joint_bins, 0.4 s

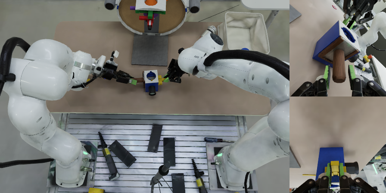R joints 44 -14 -8 -147 44 142 87, 352 -70 90, -6 50 -86, -99 -11 1, 15. L joints -25 6 14 -147 -83 103 104, 349 95 65, -19 -94 -27, -70 -6 71, 39. Camera -245 18 1165, 42 2 -91, 2 -100 -1

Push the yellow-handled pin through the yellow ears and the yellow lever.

128 128 128 128 128 128 128 0 134 124 134 128 140 123 125 111
